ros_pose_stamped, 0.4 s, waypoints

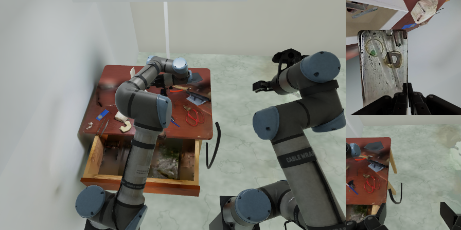R 374 -368 439, 50 0 -87, -2 -100 -2, 88. L 655 225 160, -9 99 -11, -90 -3 43, 5. Camera -171 -31 1068, 56 3 -83, 3 -100 -2
right_pose: {position: {x: 0.3741, y: -0.3681, z: 0.4387}, orientation: {x: -0.966, y: 0.014, z: -0.258, w: 0.006}}
right_gripper: {position: 0.0876}
left_pose: {position: {x: 0.6547, y: 0.2254, z: 0.1600}, orientation: {x: -0.423, y: 0.613, z: 0.581, w: 0.328}}
left_gripper: {position: 0.0049}

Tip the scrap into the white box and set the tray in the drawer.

left_pose: {position: {x: 0.6556, y: 0.2165, z: 0.1598}, orientation: {x: -0.409, y: 0.592, z: 0.604, w: 0.342}}
left_gripper: {position: 0.0000}
